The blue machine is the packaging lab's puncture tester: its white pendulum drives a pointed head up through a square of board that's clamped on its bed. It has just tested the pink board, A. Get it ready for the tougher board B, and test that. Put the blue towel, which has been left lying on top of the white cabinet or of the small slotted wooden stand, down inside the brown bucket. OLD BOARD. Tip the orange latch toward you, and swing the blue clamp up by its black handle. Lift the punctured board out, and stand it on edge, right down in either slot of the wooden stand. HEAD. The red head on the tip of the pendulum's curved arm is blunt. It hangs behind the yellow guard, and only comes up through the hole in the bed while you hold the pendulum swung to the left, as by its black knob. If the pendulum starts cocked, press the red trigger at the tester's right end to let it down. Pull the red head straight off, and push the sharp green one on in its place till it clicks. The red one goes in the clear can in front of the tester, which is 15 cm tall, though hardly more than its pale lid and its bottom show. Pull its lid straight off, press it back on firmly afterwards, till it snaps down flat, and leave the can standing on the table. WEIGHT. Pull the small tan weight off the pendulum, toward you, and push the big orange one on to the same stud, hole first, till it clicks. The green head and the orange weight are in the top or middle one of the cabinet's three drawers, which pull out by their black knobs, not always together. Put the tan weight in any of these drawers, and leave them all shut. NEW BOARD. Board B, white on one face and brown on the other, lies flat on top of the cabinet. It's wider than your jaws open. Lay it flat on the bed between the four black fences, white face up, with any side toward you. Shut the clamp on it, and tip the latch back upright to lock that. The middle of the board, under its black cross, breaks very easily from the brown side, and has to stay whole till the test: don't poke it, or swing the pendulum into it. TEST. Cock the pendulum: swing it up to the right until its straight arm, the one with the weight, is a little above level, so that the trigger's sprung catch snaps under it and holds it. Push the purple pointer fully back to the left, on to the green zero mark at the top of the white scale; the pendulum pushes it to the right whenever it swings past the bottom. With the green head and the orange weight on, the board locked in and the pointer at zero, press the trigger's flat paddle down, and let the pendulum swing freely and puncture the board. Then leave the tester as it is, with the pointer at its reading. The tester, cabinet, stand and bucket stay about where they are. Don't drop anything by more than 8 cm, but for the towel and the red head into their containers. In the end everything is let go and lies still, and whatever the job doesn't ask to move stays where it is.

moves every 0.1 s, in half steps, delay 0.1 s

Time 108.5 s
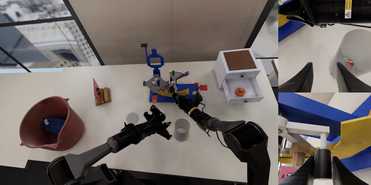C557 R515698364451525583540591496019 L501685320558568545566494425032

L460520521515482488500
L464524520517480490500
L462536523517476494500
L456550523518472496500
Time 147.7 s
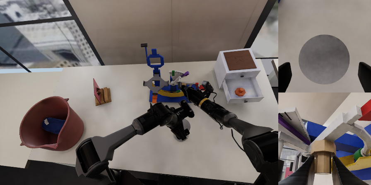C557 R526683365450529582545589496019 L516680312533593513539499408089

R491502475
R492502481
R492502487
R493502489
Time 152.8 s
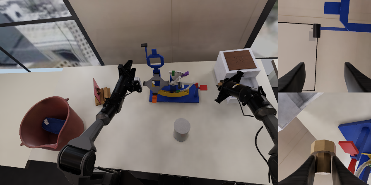C557 R572676361488571569434547441019 L466642380534498594506600500052

R583512516485532542490 L485498506527500511500
R574514515487532544490 L496506502515500508500
R572512513489532546490 L502512502507502505500
R564514512493532545490 L504518502
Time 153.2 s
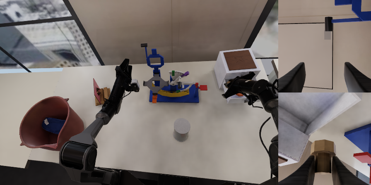C557 R583681363484575564418525449019 L463639381534486593502599515052

R560516513495530545490 L504520503
R546528511498524534490 L504520503
R535536508501516524490 L504520503
R525524505502510514490 L504516502
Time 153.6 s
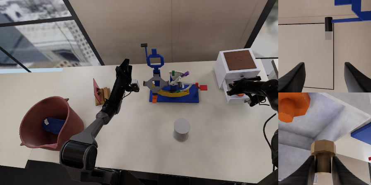C557 R589688365477574563409506460019 L463639381534485593501599515052

R523524503501510508490 L502510502
R525524503503510506490
R523524503503508506490
R522514501503508506490
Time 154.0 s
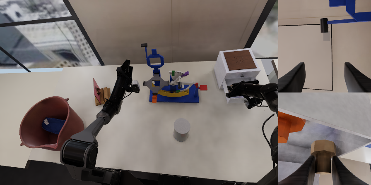C557 R589693365476574563408503461019 L464641381535486593500599515052

R522508501503508506490
R520508502502508504490
R522508501502508504490
R520504502503508506490
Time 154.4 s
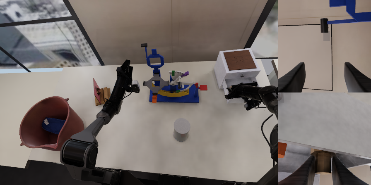C557 R589698365476574563408503461019 L464641381535486593501599515052

R518502502503506506490
R519504504503506506490
R520506502503506506490
R520504502501508506490
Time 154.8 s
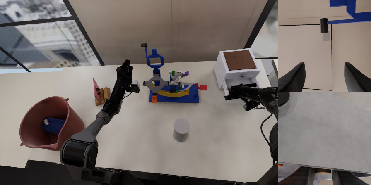C557 R589700365476573563408503461019 L464641381535486593501599515052

R520500500501508506490
R518500500501508506490
R518500500500508504490
R520500498498506504490
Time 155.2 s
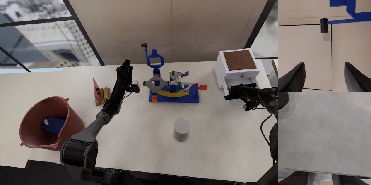C557 R589700365476573564408503461019 L464641381535486593501599515052

R520500498498506504490
R518500498498506504490
R516500498
R508500499
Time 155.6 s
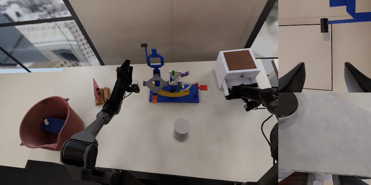C557 R591700365477573565407503463019 L464641381535486593501599515052

hold
hold
hold
R500500502500500500514
R500500500500500500508
